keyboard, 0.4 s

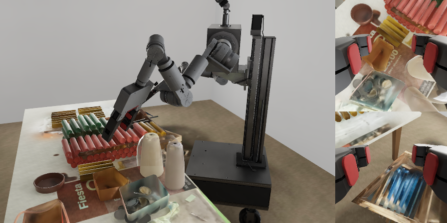R -194 788 2445, -72 66 19, 25 0 97, 106. L -237 582 1320, -42 86 30, 55 -2 84, 106. Base. Head 0 41. Camera 863, 0 34 94, 100 0 0

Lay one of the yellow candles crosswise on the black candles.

B 19 8 -1.7
